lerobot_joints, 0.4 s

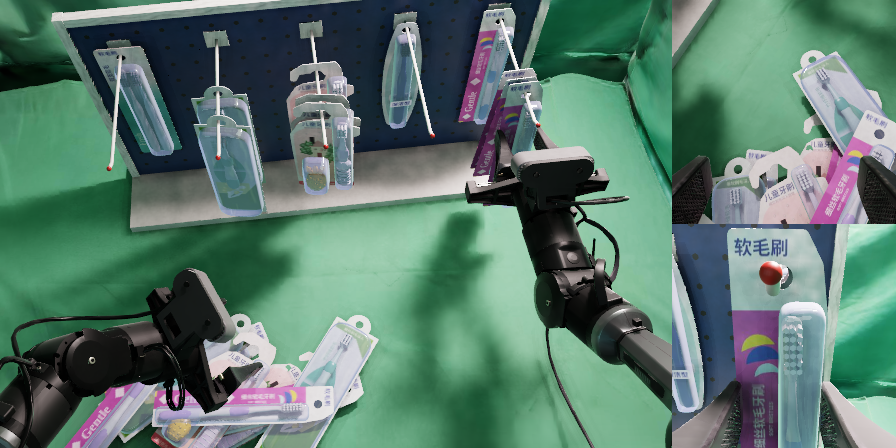R joints 14 99 -51 13 -39 -12, 486 -206 231, 99 11 -10, 11 -99 1, 40. L joints -20 70 -43 -35 35 67, 261 141 165, 42 -55 -72, -85 -52 -9, 82. Camera -8 4 908, 49 2 -87, 0 -100 -2
{"right_j1.pos": 14.2, "right_j2.pos": 98.6, "right_j3.pos": -50.9, "right_j4.pos": 12.7, "right_j5.pos": -38.9, "right_j6.pos": -12.5, "right_grip.pos": 40, "left_j1.pos": -20.2, "left_j2.pos": 70.2, "left_j3.pos": -42.5, "left_j4.pos": -34.7, "left_j5.pos": 34.7, "left_j6.pos": 66.9, "left_grip.pos": 82}

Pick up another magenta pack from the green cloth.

{"right_j1.pos": 14.1, "right_j2.pos": 99.0, "right_j3.pos": -51.1, "right_j4.pos": 12.1, "right_j5.pos": -39.3, "right_j6.pos": -11.8, "right_grip.pos": 29, "left_j1.pos": -14.8, "left_j2.pos": 68.2, "left_j3.pos": -44.8, "left_j4.pos": -25.0, "left_j5.pos": 58.0, "left_j6.pos": 71.8, "left_grip.pos": 81}
